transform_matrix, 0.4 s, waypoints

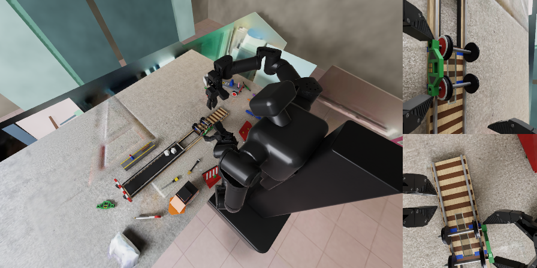R 459 -121 120, 0 0 -100, 20 98 0, 21. L 363 11 31, 77 0 -64, 0 -100 0, 97. Camera -38 468 996, 38 -36 -85, -70 -71 -1
right matrix: -0.979 0.204 0.003 0.459 0.204 0.979 0.004 -0.121 -0.002 0.005 -1.000 0.120; gripper: 0.021
left matrix: 0.637 0.000 0.771 0.363 0.003 -1.000 -0.002 0.011 0.771 0.003 -0.637 0.031; gripper: 0.097

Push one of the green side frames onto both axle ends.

right matrix: -0.979 0.203 0.003 0.459 0.203 0.979 0.004 -0.121 -0.002 0.005 -1.000 0.119; gripper: 0.022
left matrix: 0.639 0.001 0.769 0.371 0.000 -1.000 0.001 0.012 0.769 0.000 -0.639 0.030; gripper: 0.056
